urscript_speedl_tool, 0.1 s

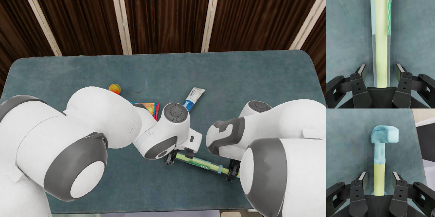R 233 1019 307, -11 95 -29, -32 -31 -89, 44. L 27 1029 381, 0 100 0, -34 0 -94, 51. Camera 1052, -1 87 49, 100 1 0

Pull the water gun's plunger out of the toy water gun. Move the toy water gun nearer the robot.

speedl(in_tool([0.000, 0.000, 0.000, 0.00, 0.00, 0.00]), a=5) # right
rq_move(124) # right
speedl(in_tool([0.000, 0.000, 0.000, 0.00, 0.00, 0.00]), a=5) # left
rq_move(101) # left
